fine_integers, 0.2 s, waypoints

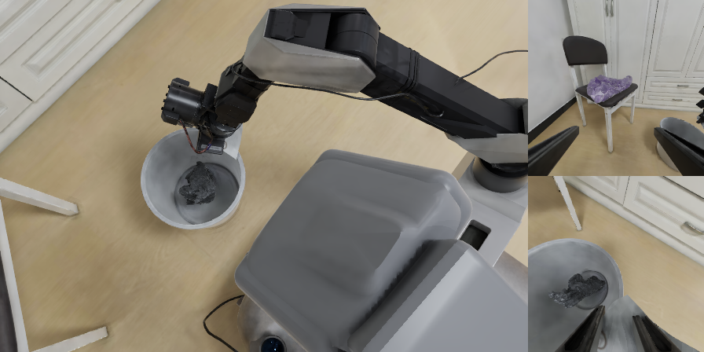R 442 -121 313, 35 1 -94, 47 -87 16, 27. L 144 342 577, 92 5 -38, 5 -100 -1, 89. Camera 181 37 1117, 13 -18 -97, -80 -60 0
44208,-12102,31294,29148,7732,5318,2730,14350,34175,57734,-25823,-589,-17253,8920

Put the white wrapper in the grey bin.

45705,-8832,30197,28639,10018,5827,2122,14350,34175,57734,-25823,-589,-17253,8920
